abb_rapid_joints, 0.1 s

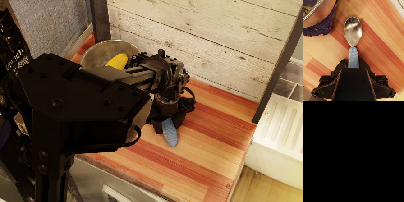R joints 0 25 22 -1 43 -43, 325 -5 13, 2 0 -100, 68 -73 2, 24. Camera 4 -128 615, 49 24 -84, 43 -90 0
MoveAbsJ [-0.1,24.6,21.7,-1.1,43.0,-42.9], vmax, fine, tool0;
g_MoveTo 23.8;

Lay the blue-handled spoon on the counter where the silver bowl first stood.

MoveAbsJ [-0.1,24.2,21.4,-1.1,43.5,-43.0], vmax, fine, tool0;
g_MoveTo 0.0;
